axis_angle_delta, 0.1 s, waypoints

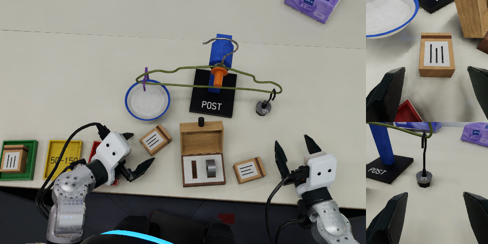R 332 -171 69, 86 45 -21, 46 -89 -1, 59. L 244 133 36, 72 -47 -50, -55 -84 0, 67. Camera 82 -9 712, 34 10 -94, 27 -96 0

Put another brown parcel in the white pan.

right position: 0.0 0.0 0.0; rotation: -0.86 0.39 0.32 0.7; gripper: 5.9
left position: 0.1 -0.2 0.0; rotation: -0.84 -0.08 -0.54 0.4; gripper: 6.8
